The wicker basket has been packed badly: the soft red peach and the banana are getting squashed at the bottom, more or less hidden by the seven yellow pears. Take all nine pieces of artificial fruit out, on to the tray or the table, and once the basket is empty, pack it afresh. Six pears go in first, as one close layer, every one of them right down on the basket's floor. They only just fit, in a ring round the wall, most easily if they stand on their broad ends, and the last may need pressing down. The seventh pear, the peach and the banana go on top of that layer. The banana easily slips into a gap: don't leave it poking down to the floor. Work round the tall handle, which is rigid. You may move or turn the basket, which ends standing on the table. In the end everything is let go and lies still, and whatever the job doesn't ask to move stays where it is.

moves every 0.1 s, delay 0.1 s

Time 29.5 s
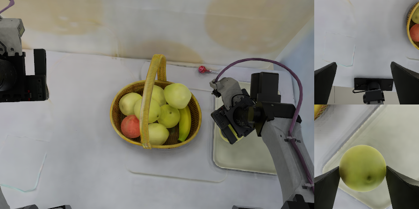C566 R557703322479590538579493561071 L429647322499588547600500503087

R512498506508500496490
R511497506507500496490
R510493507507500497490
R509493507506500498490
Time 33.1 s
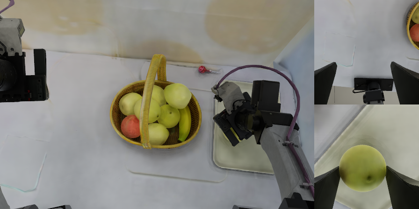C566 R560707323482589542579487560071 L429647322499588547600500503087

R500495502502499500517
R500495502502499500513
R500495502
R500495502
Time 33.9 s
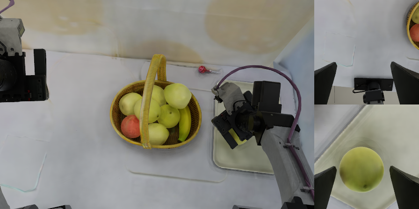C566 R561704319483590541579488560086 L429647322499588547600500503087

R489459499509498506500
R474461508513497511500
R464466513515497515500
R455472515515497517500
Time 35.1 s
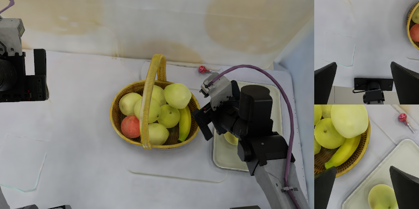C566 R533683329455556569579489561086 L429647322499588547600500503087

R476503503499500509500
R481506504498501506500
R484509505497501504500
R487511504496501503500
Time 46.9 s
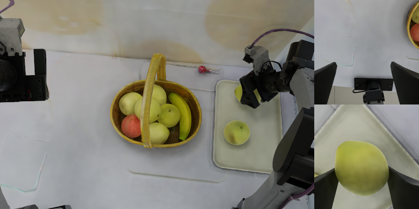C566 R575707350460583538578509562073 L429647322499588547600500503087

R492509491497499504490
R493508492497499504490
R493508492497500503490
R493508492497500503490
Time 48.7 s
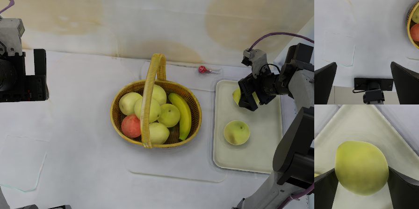C566 R574709349458583536577512563075 L429647322499588547600500503087

R498501499499500501512
R498501498
R498501498
R498501498
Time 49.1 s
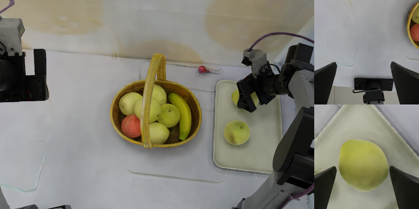C566 R573709349457583536577512563086 L429647322499588547600500503087

R502492495
R506482491500499501500
R504468489504498502500
R503454492511496502500
R486445495518492503500
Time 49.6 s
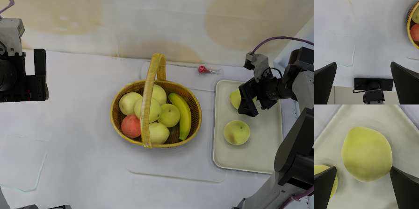C566 R573707342453583531576520561086 L429647322499588547600500503087

R472445495522489505500
R459459492520488508500
R454472491517488509500
R452480492515488509500
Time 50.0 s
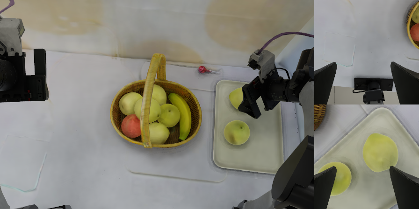C566 R565693340446572543570511571086 L429647322499588547600500503087

R451483491513489510500
R451484490513490510500
R450486488512490511500
R463488490507493509500
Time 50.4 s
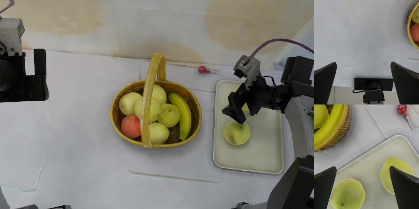C566 R550691337434559546560505580086 L429647322499588547600500503087

R463490489505493509500
R460493489507492509500
R452495484507491510500
R464494486504493509500
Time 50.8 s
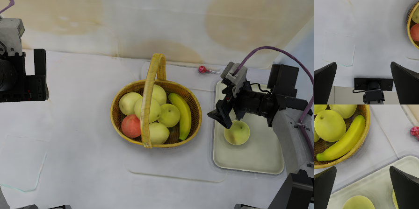C566 R538691335426550545552502585086 L429647322499588547600500503087

R464495485503493509500
R462497487505492509500
R454499483506490509500
R454499482504489509500
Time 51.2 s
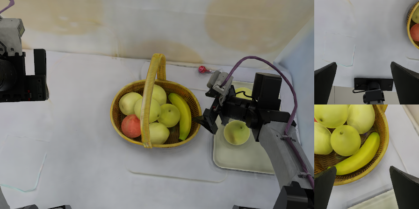C566 R528691333419541542545497589086 L429647322499588547600500503087

R458500482502490508500
R465500485502492507500
R478499488500496505500
R482500492498497503500
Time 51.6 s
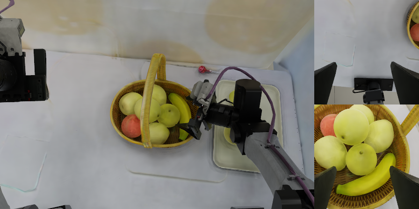C566 R517693329413533536536495593086 L429647322499588547600500503087

R482499496499498502500
R481500498500498502500
R485505497
R489507498497501500500
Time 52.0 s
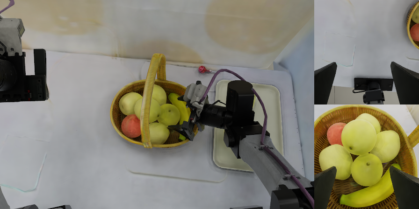C566 R511692328410530533533494594086 L429647322499588547600500503087

R491507501497502499500
R491506503498502499500
R491506504498502499500
R492505503498502499500
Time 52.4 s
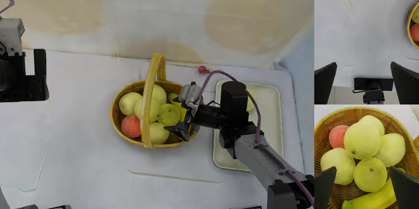C566 R508693329410530532532495595086 L429647322499588547600500503087

R495504502498503499500
R497502502499503499500
R498502502499503499500
R499503501
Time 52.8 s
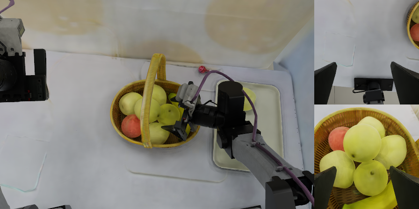C566 R508693329410530532532495594086 L429647322499588547600500503087

R499503501
R499503501
R499503501
R499503501
R499503501
R499502500
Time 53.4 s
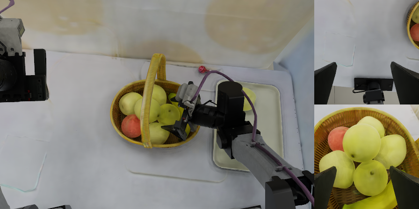C566 R507694329411530533533496594086 L429647322499588547600500503087

hold
hold
hold
hold
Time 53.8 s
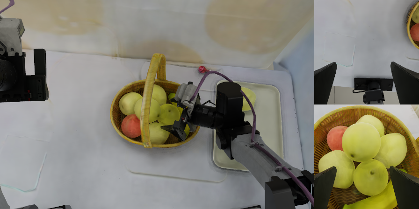C566 R507694329411531534534496594086 L429647322499588547600500503087

R491502502502502500500
R483505504503504499500
R477511505501505499500
R479515507498507499500
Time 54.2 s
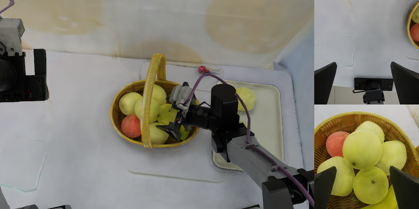C566 R501694330411528536534490593086 L429647322499588547600500503087

R486513507497507499500
R490510508497506499500
R491508509498504499500
R491507509498503499500
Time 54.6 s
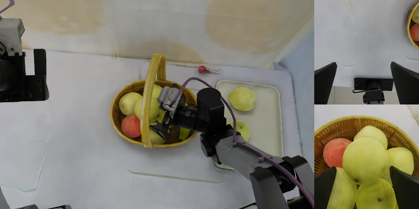C566 R496697331412529539538491592086 L429647322499588547600500503087

R491506509
R492504509
R493503510
R493503511
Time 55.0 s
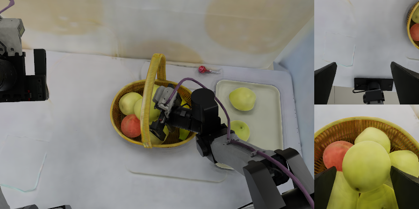C566 R493699332412530538538493592086 L429647322499588547600500503087

R492503511
R492503510
R495502509
R497502509
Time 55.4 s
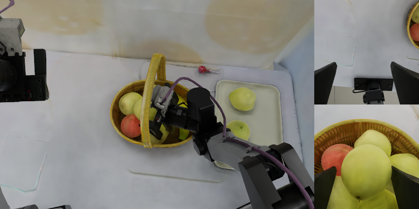C566 R492699332412530538538493592086 L429647322499588547600500503087

R498502508501502499468
R499501508501502499468
R498502505500500499482
R498501504500500499484
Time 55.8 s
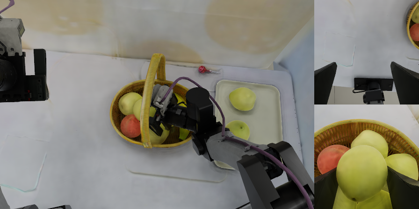C566 R492700334413530540540492591071 L429647322499588547600500503087

R498501504500500499485
R498501504500500499485
R498501504
R498501504
R498501504
R499501503
R499500502
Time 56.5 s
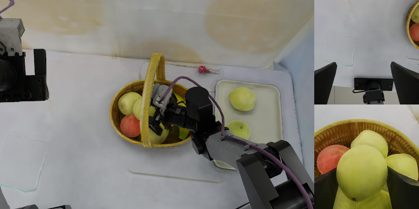C566 R491700334413530540540492591070 L429647322499588547600500503087

R499500502
R499500502
R499500502
R499500502
R499500502
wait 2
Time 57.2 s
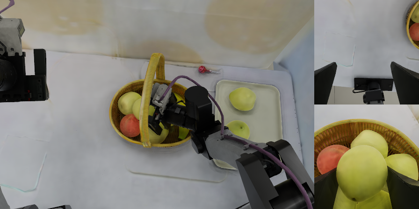C566 R491700334413530540540492592070 L429647322499588547600500503087

hold
R504492500498498502490
R507484499496497504490
R513474495495497506490
R517465491494496508490
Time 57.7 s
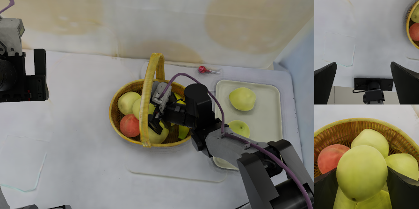C566 R492699334413533537538497592070 L429647322499588547600500503087

R522454485493497507490
R525446481493498507490
R526446477496500504490
R525450477499501501490
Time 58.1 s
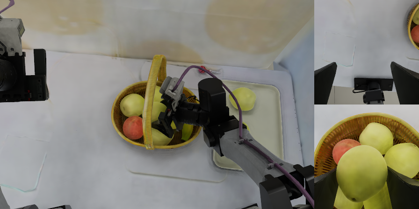C566 R501692326413539531539514591070 L429647322499588547600500503087

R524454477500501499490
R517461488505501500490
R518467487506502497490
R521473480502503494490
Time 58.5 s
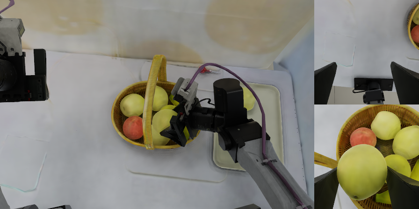C566 R507684317416546529542521588057 L429647322499588547600500503087

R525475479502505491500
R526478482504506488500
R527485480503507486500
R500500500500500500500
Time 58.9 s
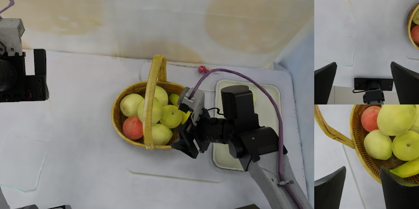C566 R515682305424560526548524584055 L429647322499588547600500503087

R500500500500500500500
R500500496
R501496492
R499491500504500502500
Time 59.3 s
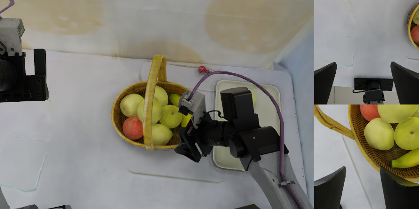C566 R515684305426562524549526583055 L429647322499588547600500503087

R499491500504500502500
R499491500504500502500 L510506502498500497500
R499491500504500502500 L521512504496501495500
R499491500504500502500 L532520505493501492500
R499493500503500502500 L537525507491501490500
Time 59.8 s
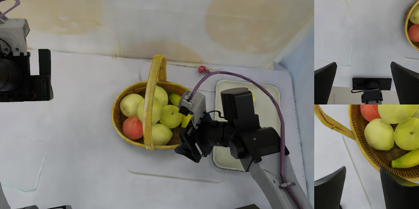C566 R515683305425562526549524584055 L434648322502590544600497501087

R499496501 L539527508490500489500
R499498501 L540527508490499488500
R499498501 L541526508490499488500
R499498501 L542525508490499488500
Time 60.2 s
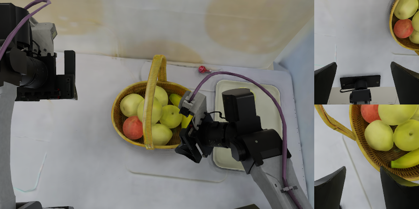C566 R515682305425561526549524584055 L446656325512593536599488499087

R499498501 L531519505492499491500
R499498501 L531519504491498490500
L534521505491498489500
L541525507489499488500
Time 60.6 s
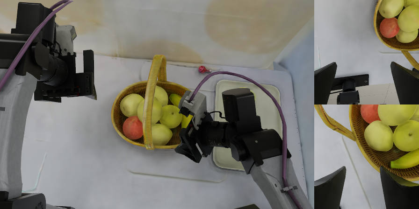C566 R515682305425561526549523584055 L456662327520594529598479500087

L532521504490499490500
L532520503490499490500
L535520504491499489500
L542523505489500488500
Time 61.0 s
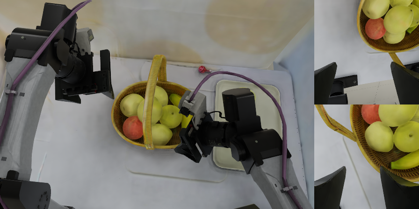C566 R515682305425560526548524584055 L466667330528593522596471502087

L532520502490500490500
L532521502489499490500
L533520503490499490500
L536522503489500490500
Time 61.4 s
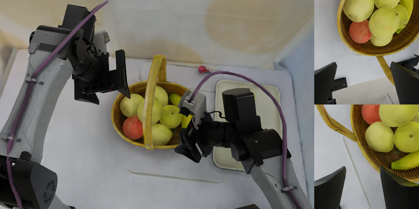C566 R515682305425560526548524584055 L476673332537592514593463504087

L527518500491500492500
L522517499493499493500
L518516499495499495500
L518518497494500496500
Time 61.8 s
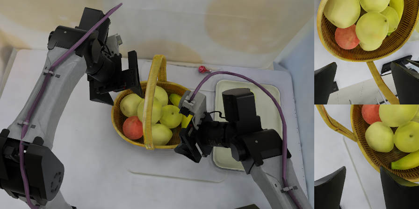C566 R515682305425560526548524584055 L483678333542590510590457505087

L515518497494500497500
L512516497495500497500
L510514497496499498500
L509513497496499498500
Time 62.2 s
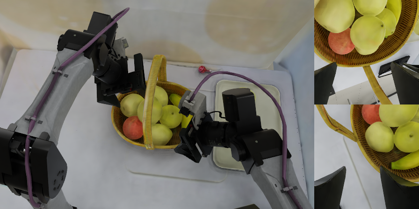C566 R515682305425560526548524584055 L486682333544589508589456506087

L508513497496500498500
L508514497496500499500
L507514497496500499500
L506512496496500499500
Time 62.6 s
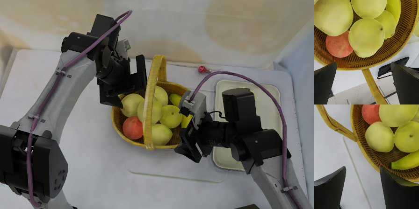C566 R515682305425560526548524584055 L488684333544589507589455507087

L504509497497500499500
L504507497497500499500
L504507497497500499500
L504507497497500499500
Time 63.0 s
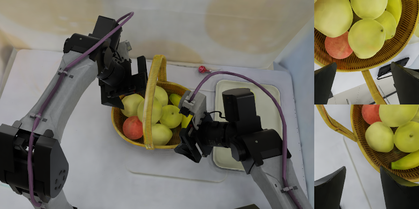C566 R515682305425560526548524584055 L488685333544589507589455507087

L503507497497500499500
L503507497497500499500
L503507497497500499500
L503507497497500499500
L503507497497500499500
L503505498
L503503498
L502501499
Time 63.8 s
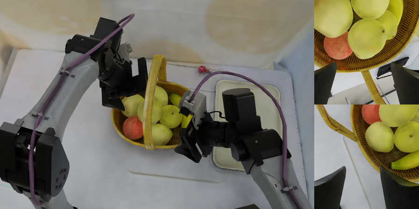C566 R515682305425560526548524584055 L488686333545589505589455508087

hold
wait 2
L505507500496501500500
L509513501493502501500
L514520502490502501500
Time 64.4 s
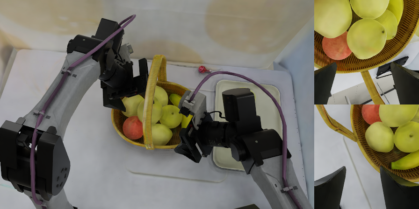C566 R515682305425560526548524584055 L490689332544590501589456509087

L516518504491502501500
L512507505496501500500
L510504504
L509502504
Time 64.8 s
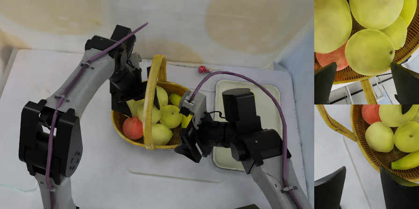C566 R515682305425560526548524584055 L493697332543590491590458512087

L509505504
L507508501
L504509499
L503509499
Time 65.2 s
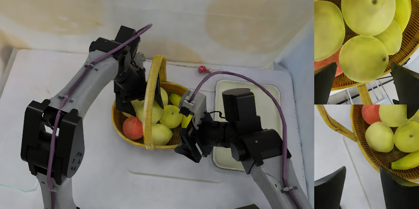C566 R515682305425560526548524584055 L496699333544590494590457510087

L503508499
L504508498
L504510498
L502509497
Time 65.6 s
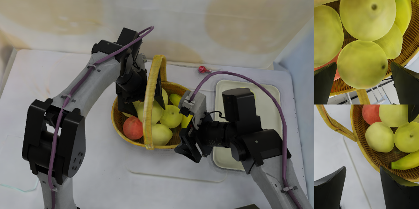C566 R515682305425560526548524584055 L498700334545589495589456510087

L501508496497500501500
L499507496497500501500
L499507496497500501468
L499507496497500502468
